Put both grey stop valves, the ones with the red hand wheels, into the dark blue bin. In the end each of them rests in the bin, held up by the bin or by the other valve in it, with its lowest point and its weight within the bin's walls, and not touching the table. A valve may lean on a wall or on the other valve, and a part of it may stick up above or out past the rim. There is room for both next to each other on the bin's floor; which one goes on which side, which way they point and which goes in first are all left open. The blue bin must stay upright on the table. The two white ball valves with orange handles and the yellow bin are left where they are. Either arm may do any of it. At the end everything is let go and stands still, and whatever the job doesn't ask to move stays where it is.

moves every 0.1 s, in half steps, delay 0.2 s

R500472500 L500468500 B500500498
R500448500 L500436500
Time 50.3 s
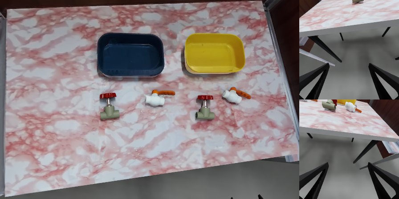C576 R613698205499553585598485511099e634675089 L482703186484556581599512511099e489675069

R499416504 L499400506506500501500
R503404506506500501500 L497388508508500501500
R507398509508500501500 L491382511510500503500
R507398509508500499500 L488378513510500503500
R505408507506500499500 L489388511510500503500
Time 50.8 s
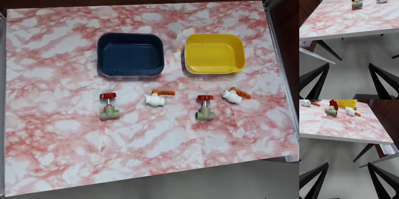C576 R613683204499555583598485511099e634675091 L484687185484560579599512511099e488675071

R503416506506500501500 L491396509510500503500
R503446504 L493436505506500501500
R505472505 L491466507508500503500
R506494501 L492490503
R506496501 L492494501
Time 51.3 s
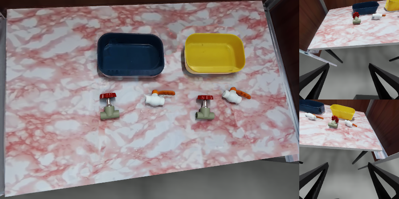C576 R613669205499553585598485511099e635674095 L483670186484557580599511511099e486674075

R506494501 L492496501
R506496501 L492494501
R506496503 L494496501
R502496500 L496496501
L498496502
L498496500
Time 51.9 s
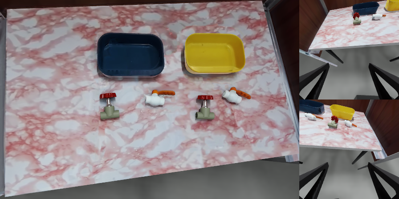C576 R613669205499553585598485511099e635674095 L483669186484557581599512511099e485674076

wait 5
B505500502
B510499503
B515499504
B519499505
B520498505
B520498505
B520498505
B520498505
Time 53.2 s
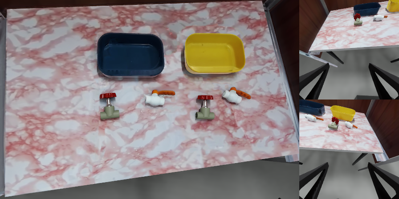C576 R612669209499553585598485511099e635674099 L481669189483557581598512512099e485674079

B520498506
B520498506
B521497505
B521497505
B521497505
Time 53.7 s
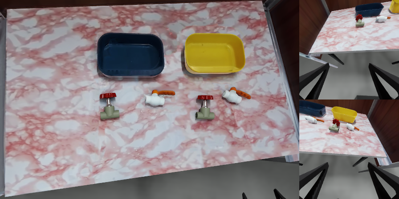C576 R609669216497553585598485513099e633674106 L478669194482557580598512514099e484674084

B520498505
B520498506
B520498506
B520498505
B520498505
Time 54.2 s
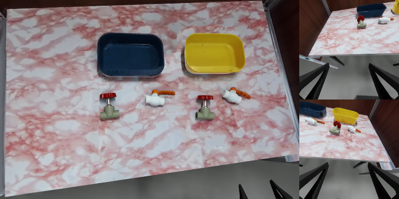C576 R606669223496553585598485514099e632674114 L476669200481557580598512515099e483674089

B520498505
B520498505
B520497506
B520497506
B521497505
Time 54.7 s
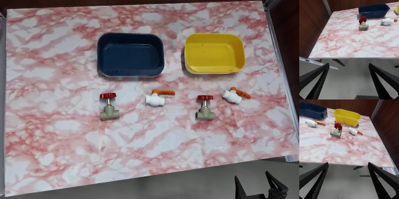C576 R603669229495553585598485515099e631674120 L473669204480557580598512516099e482674094

B521498505
B521498505
B520498505
B520498506
B520498505
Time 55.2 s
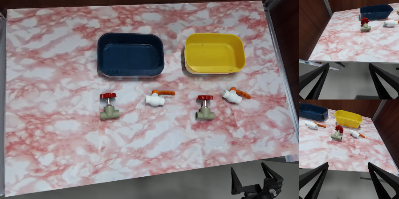C576 R600669236494553585597485517099e630674128 L471669209478557580598512518099e481674099

B520498505
B520498505
B520498505
B520498506
B520498506
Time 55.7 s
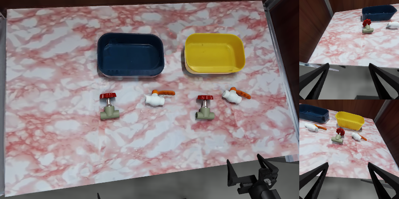C576 R597669243493553584597485518099e628674135 L468669214477557579597512519099e480674104

B520498506
B520498505
B521498505
B521498505
B521498505
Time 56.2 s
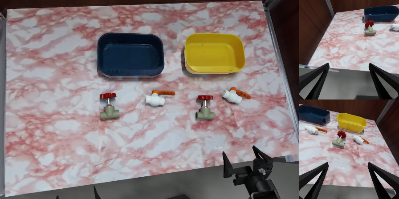C576 R594669250491553584597485520099e626674142 L465669219476557579597512521099e478674109

B520498505
B520498505
B520498505
B520499506
B520499506
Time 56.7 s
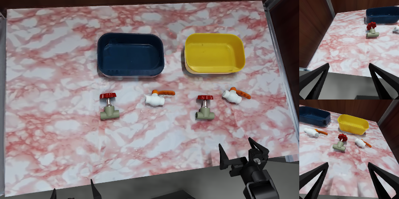C576 R591669256490553584597485521099e625674149 L463669223475557579597512522099e477674114

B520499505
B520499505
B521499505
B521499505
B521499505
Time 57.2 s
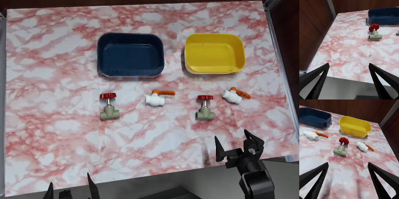C576 R588669262489553584596485522099e623674155 L460669228474557578596512523099e476674118

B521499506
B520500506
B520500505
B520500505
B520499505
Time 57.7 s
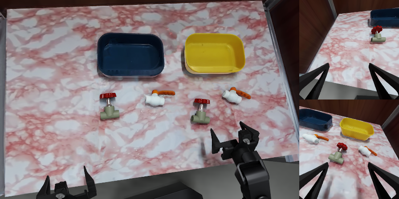C576 R584669268488553584596485524099e621674162 L457669232473557578596512525099e475674123

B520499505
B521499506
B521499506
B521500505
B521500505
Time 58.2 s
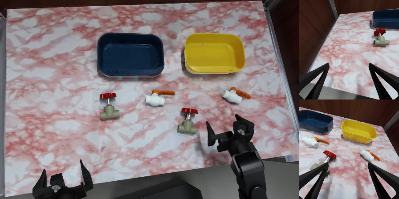C576 R581669275487553584596485525099e619674169 L454669237472557577596512526099e474674128

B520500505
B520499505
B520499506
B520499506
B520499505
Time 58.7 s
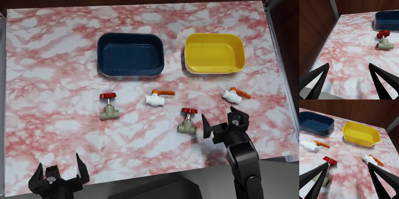C576 R577669281486553584595485526099e617674176 L451669241471557577595512527099e472674133

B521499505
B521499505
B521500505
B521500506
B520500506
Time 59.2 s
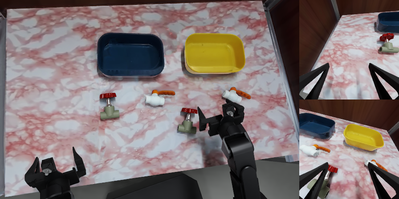C576 R574669287484553583595485528099e615674183 L448669246470557577595512529099e470674138

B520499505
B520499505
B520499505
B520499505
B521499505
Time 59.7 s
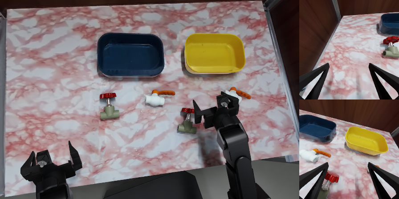C576 R570669294483553583594485529099e612674190 L445669251468557576595512530099e469674143

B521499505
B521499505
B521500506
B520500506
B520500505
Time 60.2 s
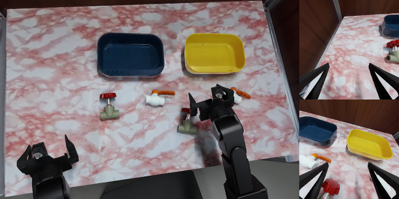C576 R566669300482553583594485530099e610674197 L442669255467557576594512531099e467674148

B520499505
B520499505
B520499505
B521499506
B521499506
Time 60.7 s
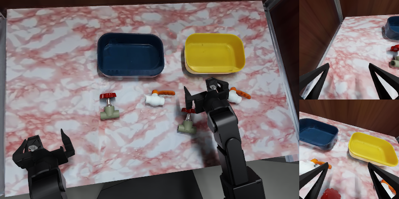C576 R562669306481553583594485532099e607674204 L438669260466557575594512533099e465674152

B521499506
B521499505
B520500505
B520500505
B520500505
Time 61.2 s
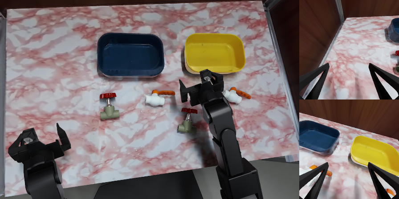C576 R558669312480553582593485533099e605674210 L435669263465557575593512534099e463674157

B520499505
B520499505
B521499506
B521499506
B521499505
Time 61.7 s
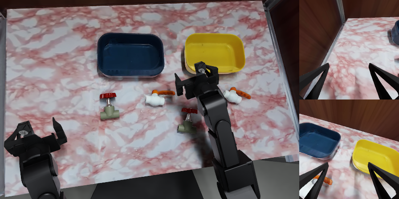C576 R554669318479553582593485534099e602674217 L432669268464557574593512535099e461674161

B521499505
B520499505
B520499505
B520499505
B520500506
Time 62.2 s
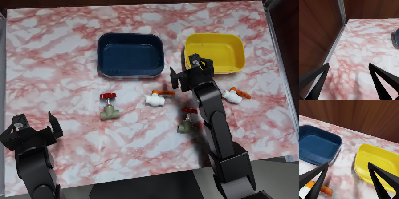C576 R550669324477553582592485536099e599674224 L428669272463557574592512537099e459674166

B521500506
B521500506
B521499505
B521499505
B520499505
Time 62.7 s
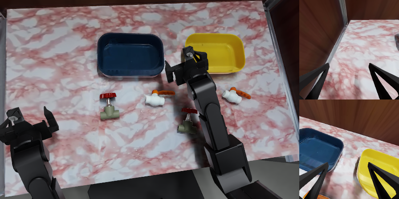C576 R545669330476553581592485537099e596674230 L424669276462557573592512538099e457674171

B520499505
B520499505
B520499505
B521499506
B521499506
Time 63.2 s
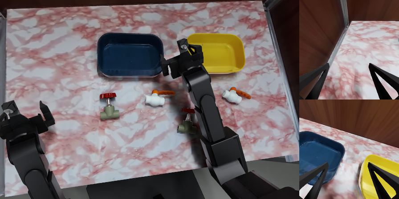C576 R541669336475553581591485538099e593674237 L421669281461557573591512539099e455674175

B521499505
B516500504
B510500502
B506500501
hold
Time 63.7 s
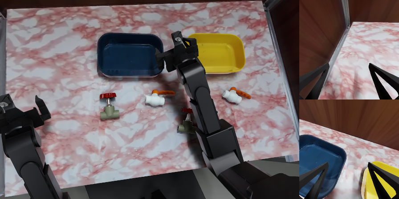C576 R537669341474553581591485539099e591674242 L417669284460557572591512540099e453674179

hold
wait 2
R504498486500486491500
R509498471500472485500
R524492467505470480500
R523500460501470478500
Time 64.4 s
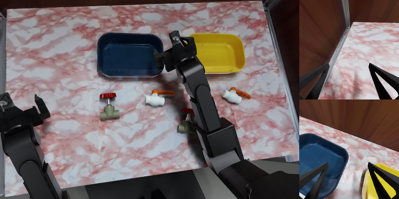C576 R536669340469554578587483546099e593673244 L417669285460557572591512540099e453674180

R513500458500468480494
R512496459503466479494
R514498460501468478495
R516498461501468478500
R512498459502466481500
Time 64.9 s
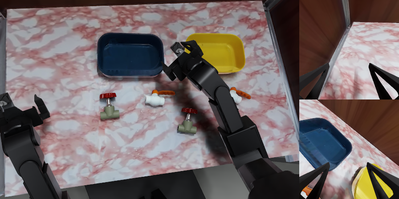C576 R540668330458561567563467570092e613665246 L417669284460557572591512540099e453674180

R516500461503468479500
R515502458500468480495
R511500457500466480495
R514500460501466478500
R514500460500468480500
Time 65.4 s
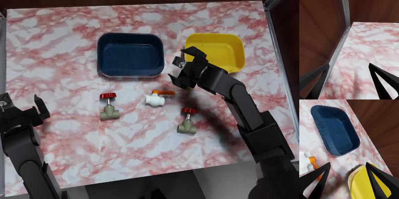C576 R543668321451569554533458584086e627654250 L417669284460557572591512540099e453674180

R514498460500468480500
R512498459500466480500
R513496462502466481493
R510494463502466481493
R510494463502468481495
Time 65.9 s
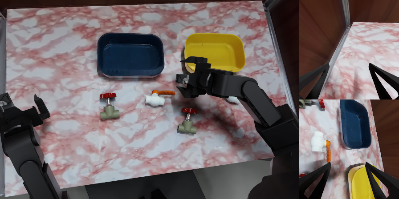C576 R547669311450578538499456590083e636643255 L417669284460557572591512540099e453674180

R509494462502468481500
R511496461502466481500
R511496461500466480500
R512496464500466480495
R512494464502466481495
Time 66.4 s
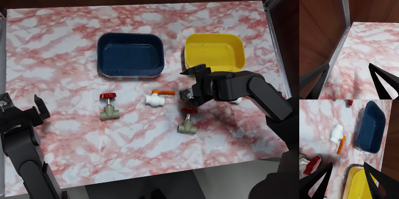C576 R550669302454585525469458585078e640634260 L417669284460557572591512540099e453674180

R513496462499468482495
R511496461500466480500
R512496464502466481500
R511496461501466483500
R514498460499468482495
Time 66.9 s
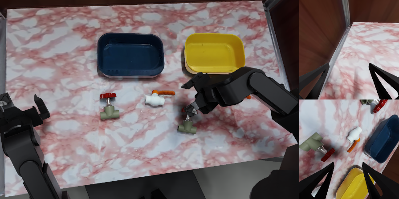C576 R553669292465593512435467569070e640625268 L417669284460557572591512540099e453674180

R513498462502468481495
R513498462502466481500e489458539
R514500460500464480500e486456540
R519506464501466478500
R514512460498466481500
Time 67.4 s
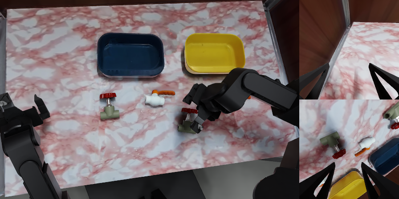C576 R557669283480598504414480546065e637619276 L417669284460557572591512540099e453674180

R509518462499468484495
R500518471500472487495e469486534
R495518473496476489500e469486534
R496514489502482492500
R494516489500486496500
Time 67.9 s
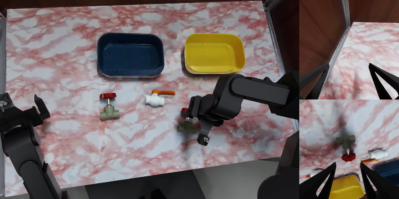C576 R560672277493600500404494526060e632614283 L417669284460557572591512540099e453674180

R493518492500486496500
R495518496500488496500e481496518
R495518496500490496500e479490521
R496510498500492496500
R495508496499494497500
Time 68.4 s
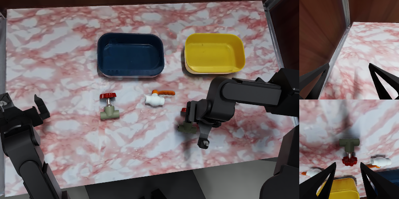C576 R561676276499600500401499514060e628614287 L417669284460557572591512540099e453674180

R493504497
R493502501
R496502500
R496502500
R496504500
R496502500
hold
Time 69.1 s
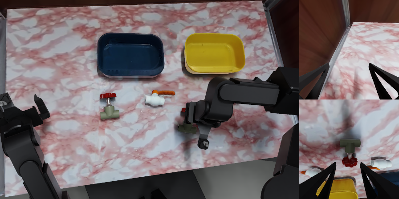C576 R560677275500600500401500512060e627613288 L417669284460557572591512540099e453674180

hold
hold
R496530498
R494560495
R492550483494504499500
R493542490496506500500e494518495
